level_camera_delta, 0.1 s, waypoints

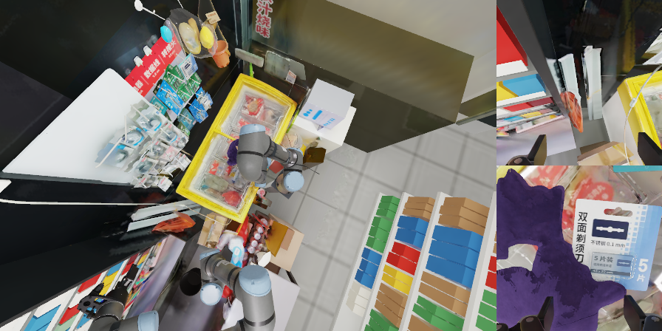R -70 1317 260, -26 96 10, 32 19 -93, 70. L -531 785 -346, -35 89 31, 63 -3 78, 87. Camera 1378, 0 99 17, 100 0 0

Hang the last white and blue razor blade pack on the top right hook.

R525514488496511494499
